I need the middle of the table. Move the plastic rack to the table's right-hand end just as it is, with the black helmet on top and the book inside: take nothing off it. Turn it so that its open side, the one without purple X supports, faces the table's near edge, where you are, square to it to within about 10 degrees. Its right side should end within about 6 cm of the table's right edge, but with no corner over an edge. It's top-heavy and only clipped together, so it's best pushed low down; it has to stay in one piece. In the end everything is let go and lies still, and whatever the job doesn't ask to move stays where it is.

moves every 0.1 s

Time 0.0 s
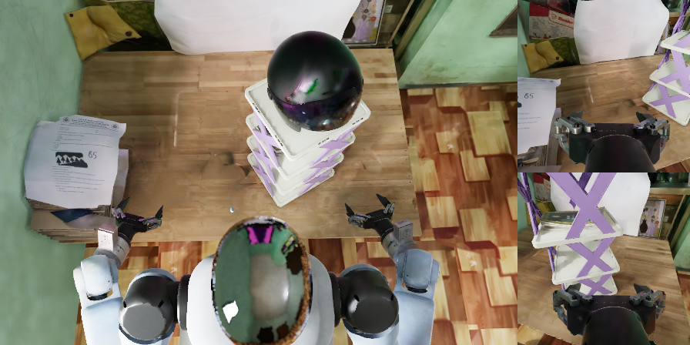C571 R580793326474559577595502531104e578750182 L417792324519559578597500476104e432753179

R501507504500498500468
R502514508500496500468
R504530516501492500476e537504520
R505542522501488501493e546507530
R507555525499485501500
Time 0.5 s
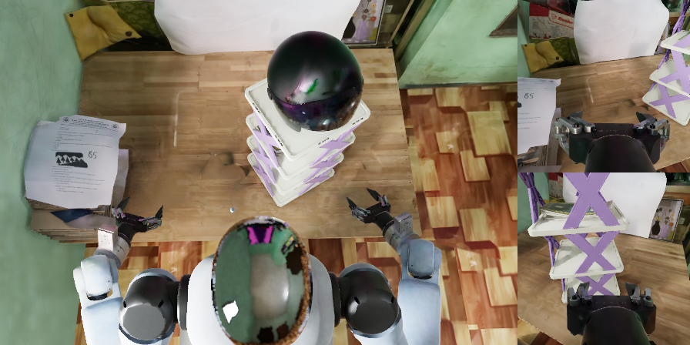C571 R581806334463557573590502545072e591753191 L417792324519559578597500476104e432753179

R508559529500484501500
R507561530501482500500
R506562529500480500500
R503560529500478501500
R501559529500476501500
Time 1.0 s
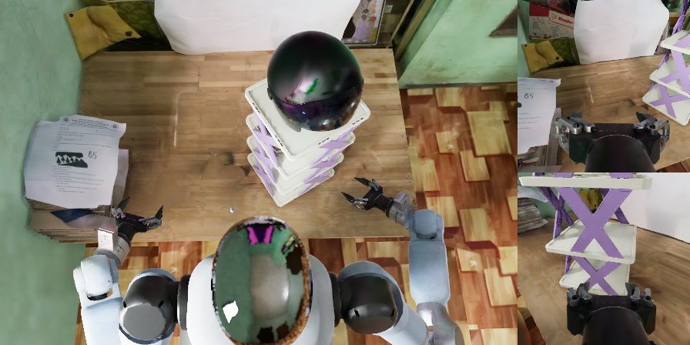C571 R581833349436554555566501575072e609763223 L417792324519559578597500476104e432753179

R497552524500476500500
R496544522501477500500
R493532516501480500500
R492524512500483500500
R493515506500488501500
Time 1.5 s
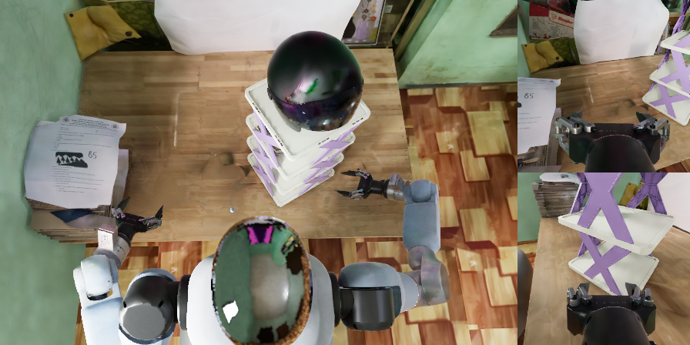C571 R576850357420552529533498594072e609769258 L417792324519559578597500476104e432753179

R495508505500493501500
R499505501499497500500e504494513
R500502501e506494505
R502502498
hold
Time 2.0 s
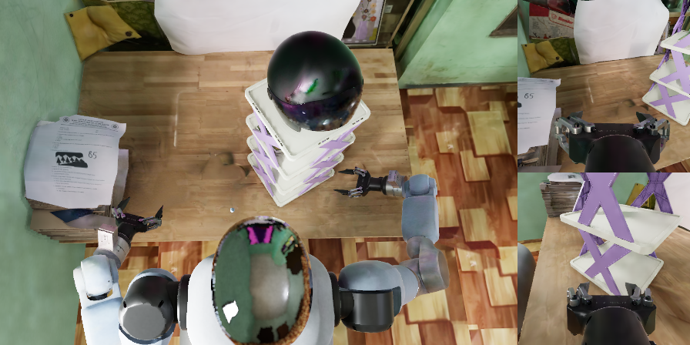C571 R575851358418552525529499596072e609768265 L417792324519559578597500476104e432753179

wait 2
R497503500
R493505501
R485510503
R480513505
R475516506e494503506
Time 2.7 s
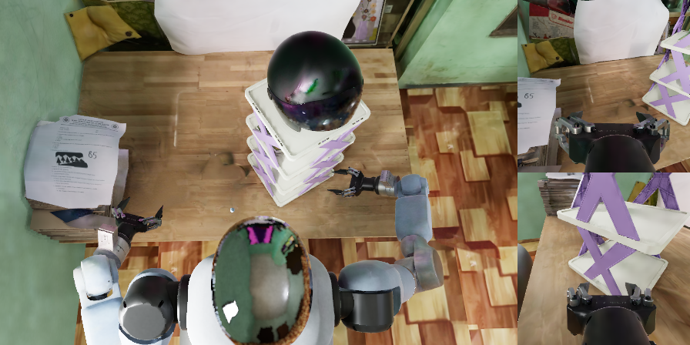C571 R569856359418552525529499596072e606770266 L417792324519559578597500476104e432753179

R474517506e493503508
R475516504
R476515503
R481511498
R485507492
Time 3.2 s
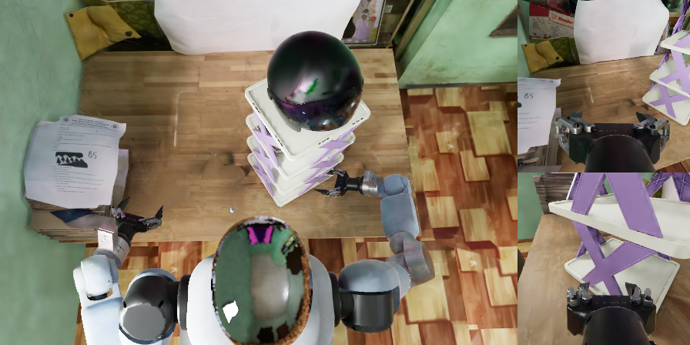C571 R558862361418552525529499596072e602772269 L417792324519559578597500476104e432753179

R488504484500499500500
R487501479501497501500
R486500474501495502500
R485501470500495502500
R483502468499495502500
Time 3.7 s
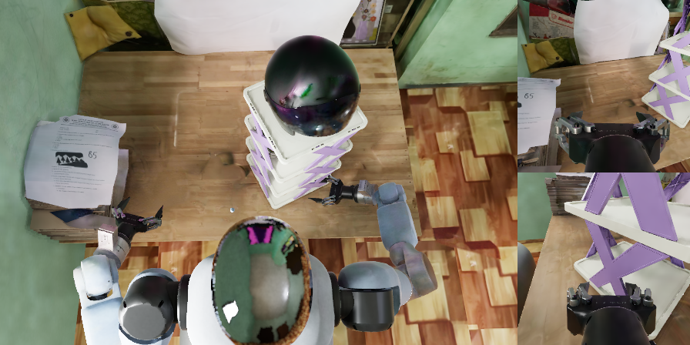C571 R552862351416550523525497597072e603773261 L417792324519559578597500476104e432753179

R482502467499495502500
R482502467499495502500
R482503466499495502500
R483503468499495502500
R483503470499495502500
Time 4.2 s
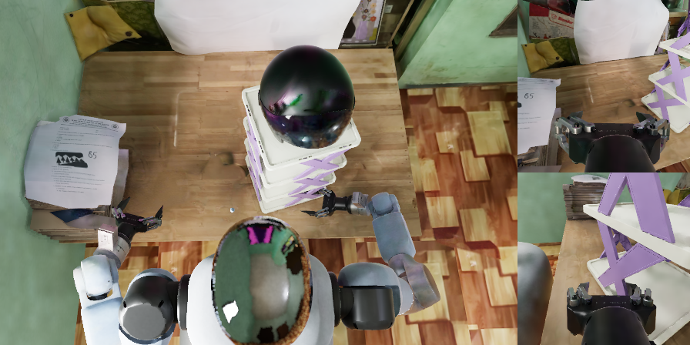C571 R544862340413547518519497598073e604773254 L417792324519559578597500476104e432753179

R485503474499496501500
R486504476499496501500
R489503481499497501500
R492503485
R495503489
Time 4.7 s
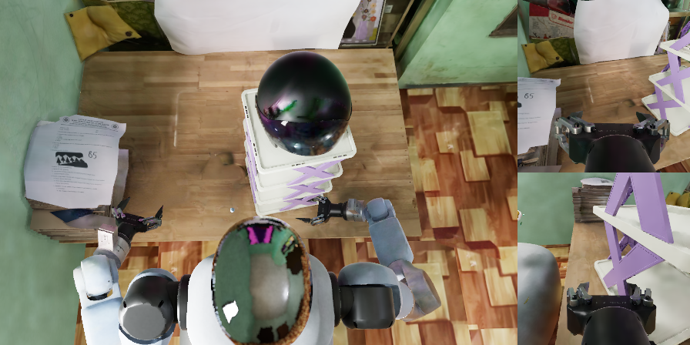C571 R539862333412545515515497599073e604774250 L417792324519559578597500476104e432753179

R497503492
R498503493
R498504494
R499503495
R499503495
R499503495
R499503495
R499503495
R499503495
R500503496
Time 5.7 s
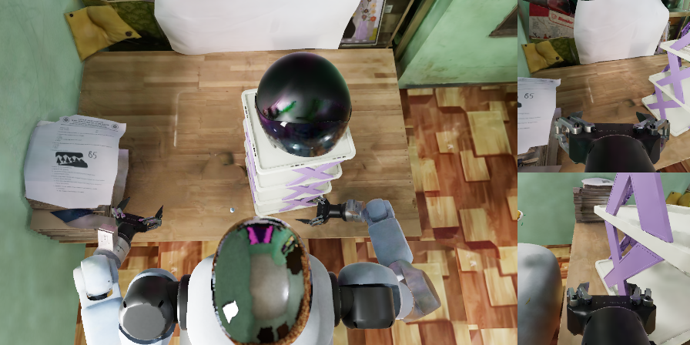C571 R538862332412545514515498599073e604774250 L417792324519559578597500476104e432753179

R500502497
R501502498
R501502498
R501501498
R501501498
R501501498
R501501498
R501501498
R501501498
R501501498
R501501498
R501502500500496500500
R502502502500494500500
R501502508500491500500
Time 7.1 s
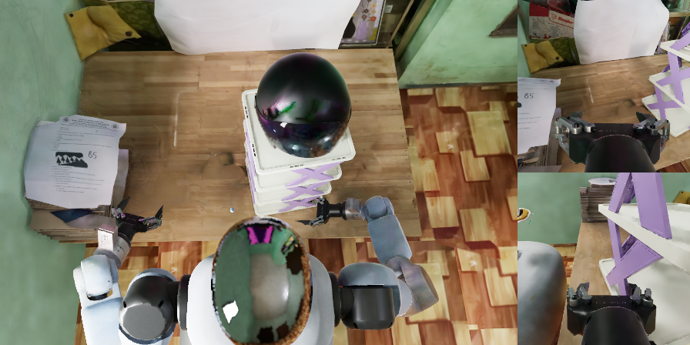C571 R538863331411545509509498600073e603774252 L417792324519559578597500476104e432753179

R500501513500488501500
R498501518500488501500
R497500522501489501500
R497500518502492501500e491494541
R497500516501496501500e496492531
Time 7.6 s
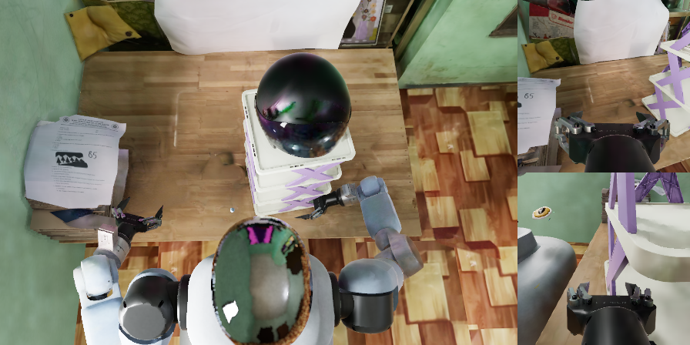C571 R535865334411543487486500599072e596775274 L417792324519559578597500476104e432753179

R502500510
R501497510
R500496509
R499495509
R499495509
R499495509
R499495510
R499495509
R499495509
R500495510
R500495509
R499495509
R499494510
R500495509
R500495509
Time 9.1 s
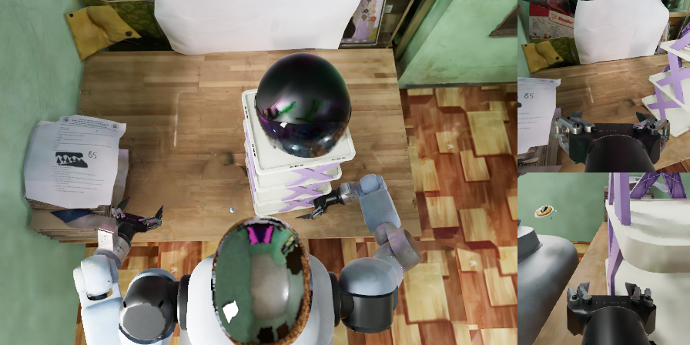C571 R536866334411544485484501599072e596774277 L417792324519559578597500476104e432753179

R500495509502502501460
R500495509502502501460
R500495510502501501460
R500495510502501501460
R499495510502502501468
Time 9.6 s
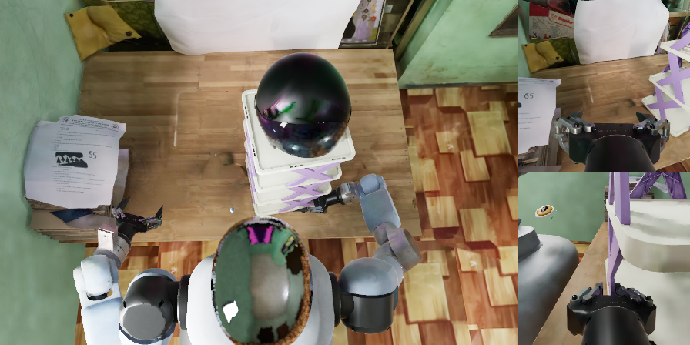C571 R536866334411544485484500599012e596774277 L417792324519559578597500476104e432753179

R499495509502502501482
R501495509501502500494
R501495509501502500494
R501495509502502501494
R502495509502503501494
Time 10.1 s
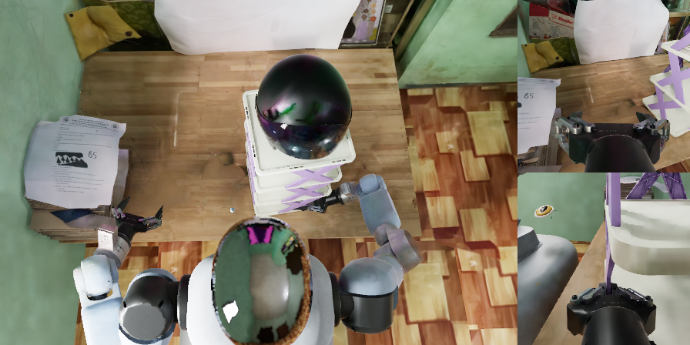C571 R535866334411544486484500599006e596774276 L417792324519559578597500476104e432753179

R503495510502504501494
R505495511501507501494
R507495512501510501494
R510495514502514501494e520493481
R511495515502516500494e522493477
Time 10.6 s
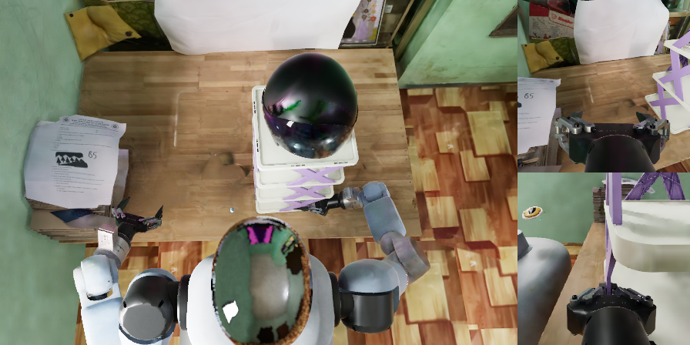C571 R537866335410543498497500600006e601773269 L417792324519559578597500476104e432753179

R512496515501517500494
R511495516502518500494
R512495518502521500494
R513495518502522500494
R513495521501522500494
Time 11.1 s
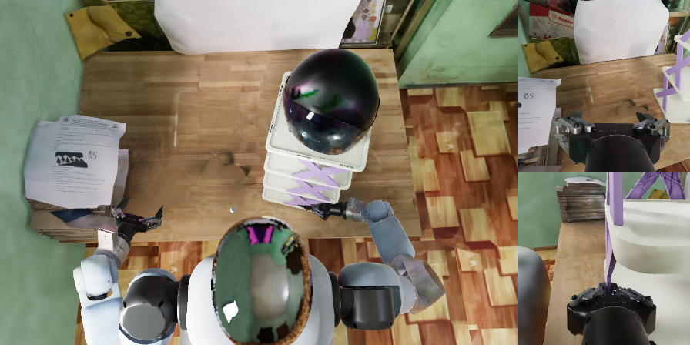C571 R541866338413544523525500597007e607771255 L417792324519559578597500476104e432753179

R513495522501521500494
R514495524502522500494
R516495525502523500494e495502470
R517495527501523500494e492504472
R517495528501522500494
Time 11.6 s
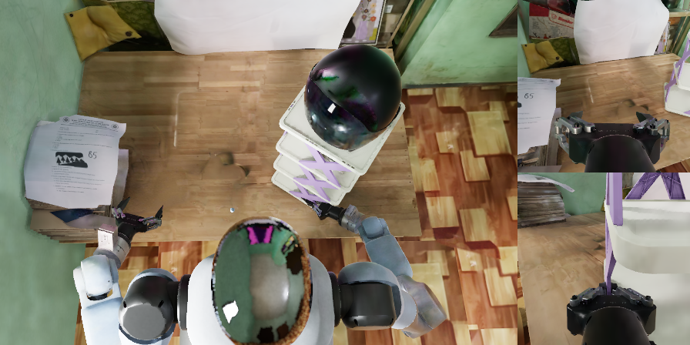C571 R545866347428544554560500580006e605772239 L417792324519559578597500476104e432753179

R518495529501522500494
R520495530501522500494
R523494531502522500494
R525494532502522500494
R527494532501521500494
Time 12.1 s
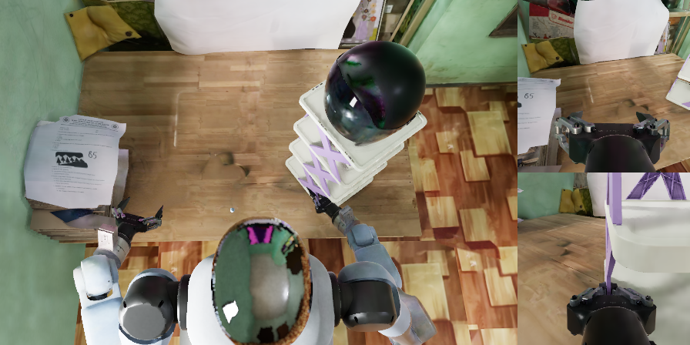C571 R552866357450544575583500555006e598775232 L417792324519559578597500476104e432753179

R528494532501521499494
R531495532501520499494
R533494532502519500494
R536494532502518500494
R538494531501518499494
